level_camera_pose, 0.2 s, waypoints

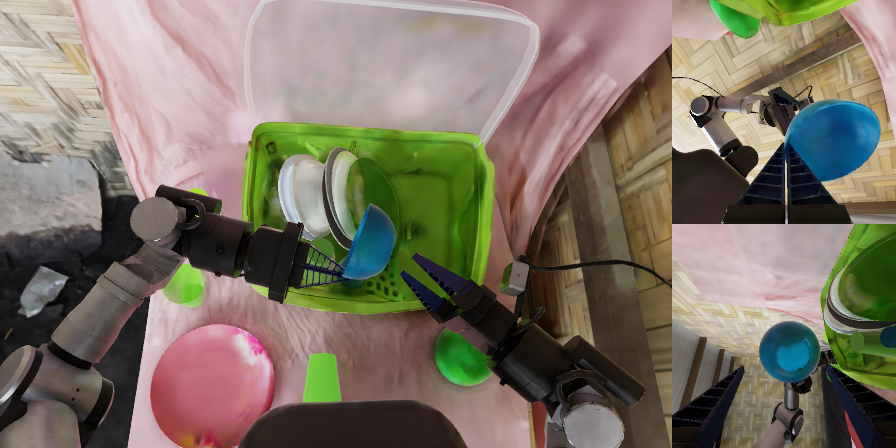R 173 620 187, -71 1 70, 7 100 5, 102. L 79 657 183, 98 0 -21, 20 -41 89, 4. Camera 945, 9 92 37, 100 -10 0
R543655297429501570507600505102 L520664296598500479520459589004

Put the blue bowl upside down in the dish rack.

R543655297429501570507600505103 L522660298599491486510466593000
